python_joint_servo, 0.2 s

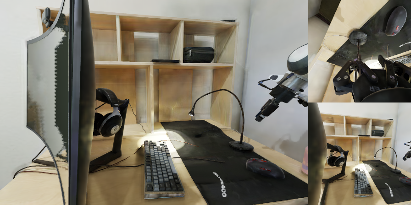R joints -100 41 74 -129 -20 150 -63, 559 -188 194, 37 34 -86, -69 72 -1, 59. Camera 18 407 375, 97 -16 -16, -16 -99 0
arm.servo_j([-1.742, 0.724, 1.296, -2.247, -0.343, 2.616, -1.093])
arm.gripper.move(0.059)

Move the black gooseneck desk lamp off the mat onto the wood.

arm.servo_j([-1.723, 0.767, 1.284, -2.180, -0.336, 2.562, -1.119])
